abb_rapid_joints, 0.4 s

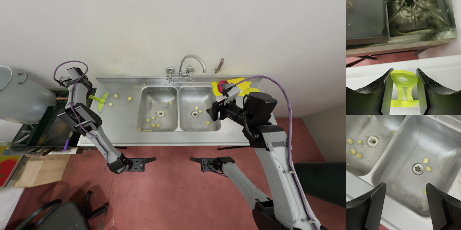R joints 5 58 63 -39 -22 -13, 289 -210 426, 74 44 -51, 50 -86 -1, 63. L joints 29 142 129 -38 -40 -41, 480 658 260, 11 80 -59, 99 -12 3, 35. Camera 62 -2 883, 38 0 -93, 0 -100 0
T_ROB_R: MoveAbsJ [5.1,57.9,63.1,-38.6,-21.6,-13.2], vmax, fine, tool0;
T_ROB_R: g_MoveTo 62.6;
T_ROB_L: MoveAbsJ [28.8,141.8,128.8,-37.8,-40.4,-40.7], vmax, fine, tool0;
T_ROB_L: g_MoveTo 34.8;

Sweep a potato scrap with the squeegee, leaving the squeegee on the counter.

T_ROB_R: g_MoveTo 62.4;
T_ROB_L: MoveAbsJ [28.7,141.3,127.7,-36.7,-39.1,-39.4], vmax, fine, tool0;
T_ROB_L: g_MoveTo 0.0;
